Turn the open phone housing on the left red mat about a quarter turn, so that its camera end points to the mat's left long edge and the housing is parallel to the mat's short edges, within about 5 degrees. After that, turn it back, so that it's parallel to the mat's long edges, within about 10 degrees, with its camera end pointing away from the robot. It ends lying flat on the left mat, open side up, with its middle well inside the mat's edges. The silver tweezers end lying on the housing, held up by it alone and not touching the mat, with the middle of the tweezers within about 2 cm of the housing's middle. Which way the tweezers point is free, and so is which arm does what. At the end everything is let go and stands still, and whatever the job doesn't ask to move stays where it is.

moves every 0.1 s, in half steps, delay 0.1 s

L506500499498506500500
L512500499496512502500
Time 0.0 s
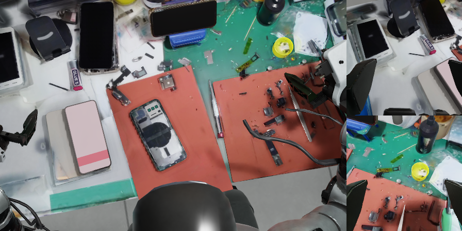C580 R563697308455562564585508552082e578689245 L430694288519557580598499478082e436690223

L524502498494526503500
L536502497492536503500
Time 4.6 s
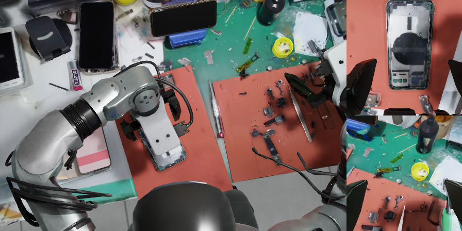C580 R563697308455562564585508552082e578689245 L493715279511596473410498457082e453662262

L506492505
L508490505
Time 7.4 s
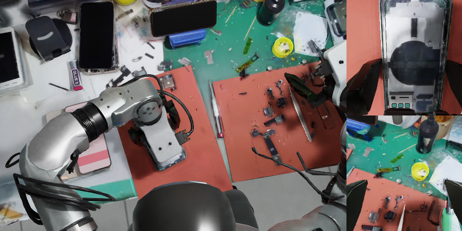C580 R563697308455562564585508552082e578689245 L495728277512596474410500456070e454666262

L502500504
L502494504
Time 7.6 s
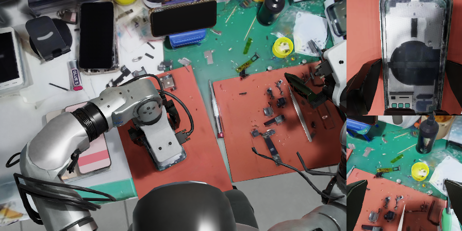C580 R563697308455562564585508552082e578689245 L495728277512596473410499456070e454666262

L502488504
L501484506502492500490
L501480506502488500490
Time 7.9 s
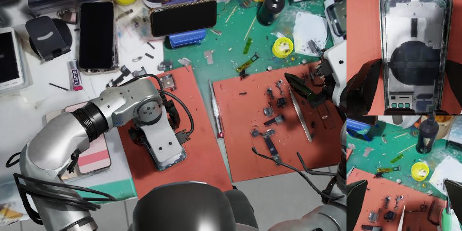C580 R563697308455562564585508552082e578689245 L494728277512596474411499455070e454666262

L505482507502476498490
L509484507502466498490
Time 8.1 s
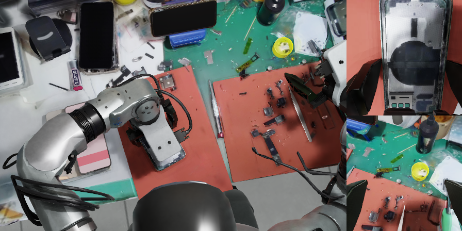C580 R563697308455562564585508552082e578689245 L494727277512596474413498451070e453665262

L509486507502456498490
L511488509504454498490
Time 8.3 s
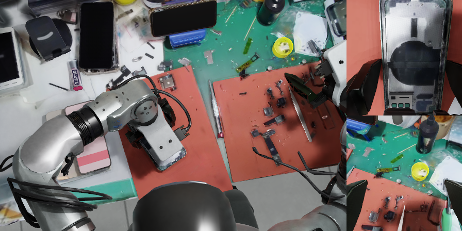C580 R563697308455562564585508552082e578689245 L493727277514596475419497442070e452665261

L511488509504452498490
L511490509504452498490
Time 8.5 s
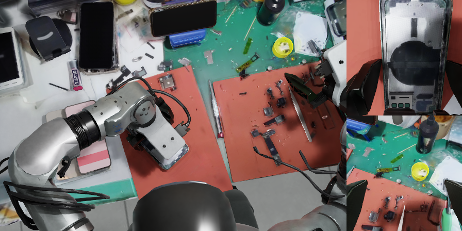C580 R563697308455562564585508552082e578689245 L494727277518596477428497431070e451664260

L509490509504452498490
L509490509504452498490
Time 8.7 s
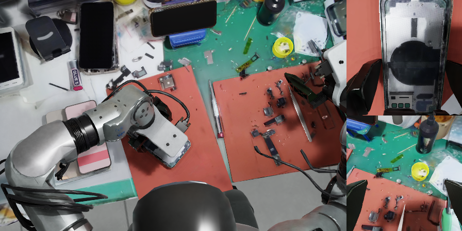C580 R563697308455562564585508552082e578689245 L494727277521596481439497421070e450664260

L507490507502452498490
L505490507502452498490
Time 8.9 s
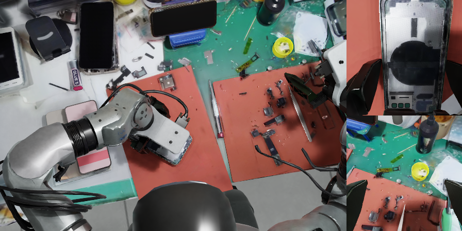C580 R563697308455562564585508552082e578689245 L494727277523596485451498413070e449664259

L505492507502452498490
L505492507502452498490e496516498
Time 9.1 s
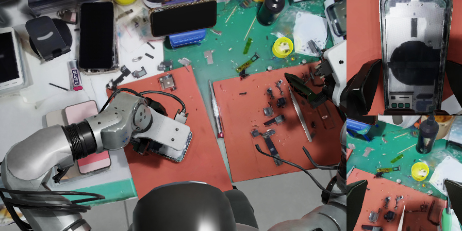C580 R563697308455562564585508552082e578689245 L494727278525596488464498407070e448664259

L505492509502452498490e498520498
L507488513504452500490
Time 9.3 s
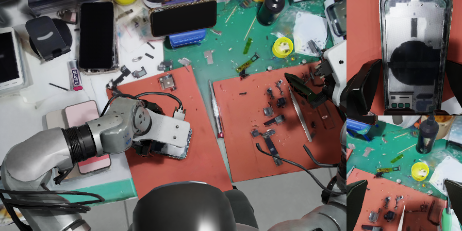C580 R563697308455562564585508552082e578689245 L494727277527596491478497402070e448666258

L507488513506452501490
L507492507504454498490
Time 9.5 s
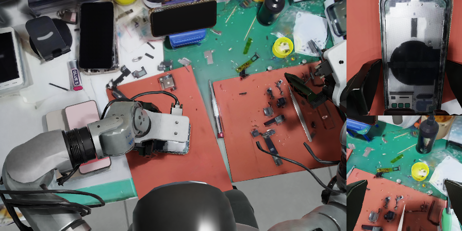C580 R563697308455562564585508552082e578689245 L494727278527596496493498400070e447668258

L503496506502454498490
L505498509502454498490
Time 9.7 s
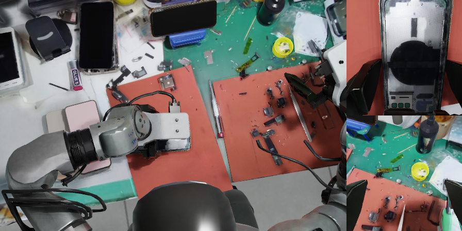C580 R563697308455562564585508552082e578689245 L494728278527596500507498400070e448670258

L503502508502464500490
L499506510502472502490
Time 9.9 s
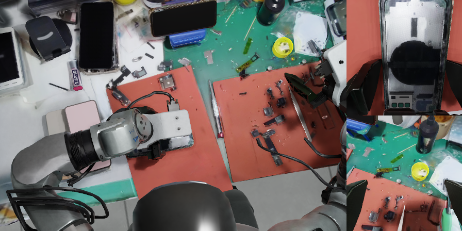C580 R563697308455562564585508552082e578689245 L495728278528596504519499402070e449674258

L495504506502484502490
L496504504500492502490
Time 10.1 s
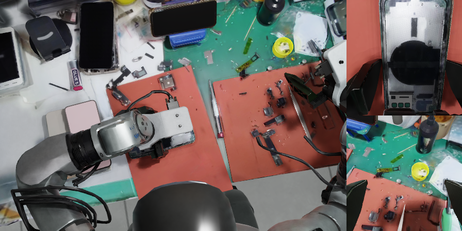C580 R563697308455562564585508552082e578689245 L496728279528596507526500403070e449676257

L494504501
L494504501
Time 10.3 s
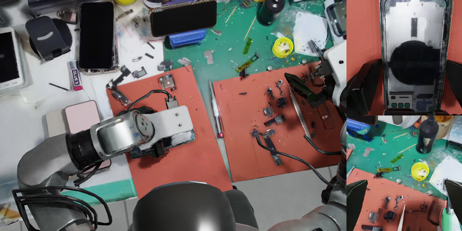C580 R563697308455562564585508552082e578689245 L496728279528596508528500404070e449677257

L496502500
L494504499
L494504499
L494504499
L494504499
L494504499
L494502499
L494504499
L494504499
L496496500
L494490499
L494486499500502502490
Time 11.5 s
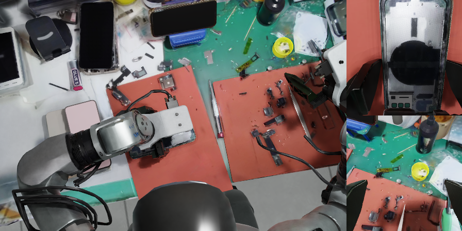C580 R563697308455562564585508552082e578689245 L496728279528596508528500404070e449676257

L496484502500508502490
L500484504502522500490e495456508
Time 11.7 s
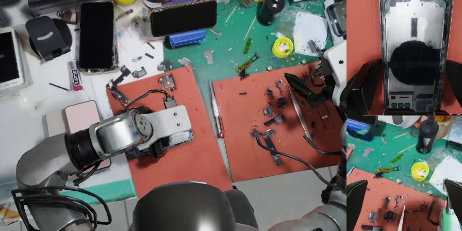C580 R563697308455562564585508552082e578689245 L494728278526596507528499404070e449675257

L508486505502534498490e495452508
L508494505502542498490
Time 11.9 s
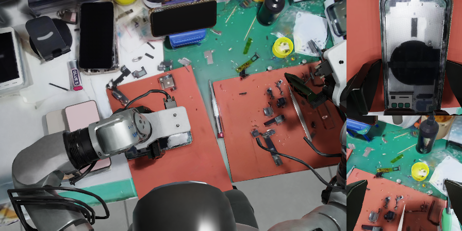C580 R563697308455562564585508552082e578689245 L494726278527596504522498402070e448672258

L510500499502546498490
L506496505504548498490
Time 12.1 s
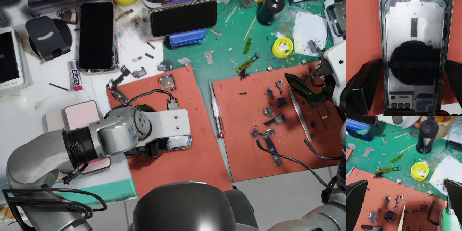C580 R563697308455562564585508552082e578689245 L494726278527596500509497400070e448669258

L503494506504548498490
L505494507504548498490
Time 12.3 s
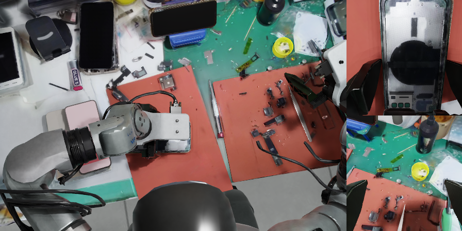C580 R563697308455562564585508552082e578689245 L495726277528596496495497400070e448667258

L503496508504546498490
L505494511504546498490
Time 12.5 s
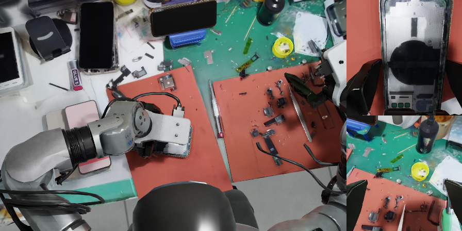C580 R563697308455562564585508552082e578689245 L495727277527596492481497402070e448666258

L503492510504548498490
L503492510506548499490
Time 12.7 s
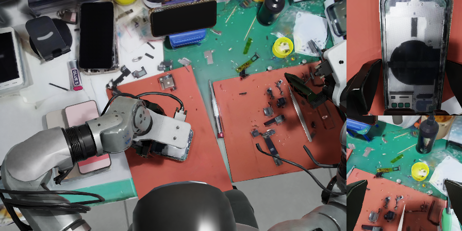C580 R563697308455562564585508552082e578689245 L495727277527596488469497405070e448665259

L505492509506548499490
L505492511506548499490
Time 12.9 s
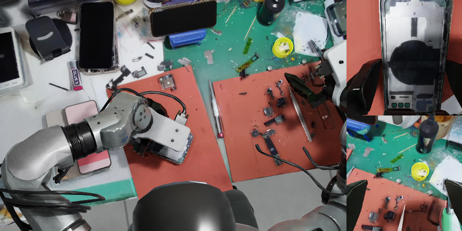C580 R563697308455562564585508552082e578689245 L495727277525596484456497410070e448665259

L505492511504548498490
L503492510504548498490
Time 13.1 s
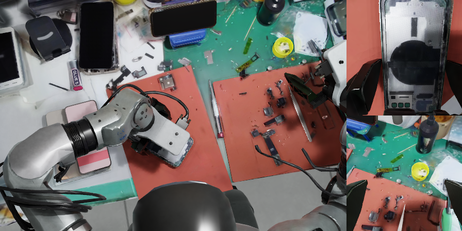C580 R563697308455562564585508552082e578689245 L495727276523595481444497418070e449665259

L503490510506548499490
L503490510506546499490
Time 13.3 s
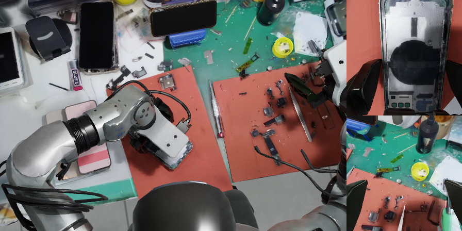C580 R563697308455562564585508552082e578689245 L495727276521595478432498426070e450665260

L503490510504546498490e515508509
L503492510504546498490e519510510
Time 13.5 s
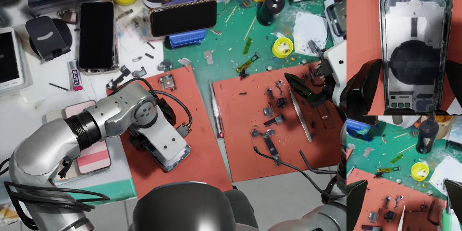C580 R563697308455562564585508552082e578689245 L495727276518595475423498436070e451666261

L505494513504546498490
L505498511506546499490
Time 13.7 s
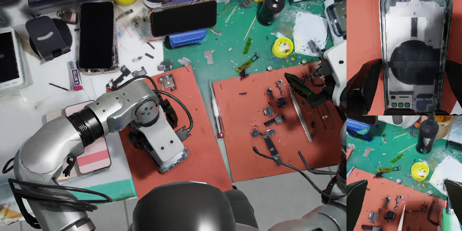C580 R563697308455562564585508552082e578689245 L495727276514595473415498448070e453667261

L503502510504544498490
L501506508504536498490
